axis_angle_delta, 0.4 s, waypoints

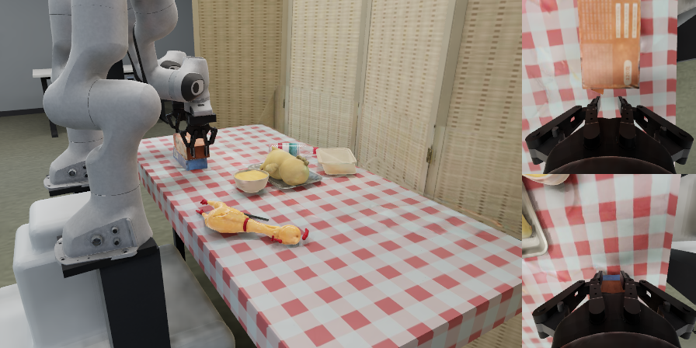R 352 111 83, 2 8 -100, -99 15 -1, 36. L 391 389 84, -2 -8 -100, -99 15 0, 36. Camera -124 -1156 501, 47 81 -35, 87 -50 -1

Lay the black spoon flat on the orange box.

right position: -0.2 -3.5 3.7; rotation: -0.15 0.06 0.99 3.9; gripper: 3.6
left position: 0.0 2.9 5.3; rotation: 1.00 -0.06 0.04 1.5; gripper: 7.6
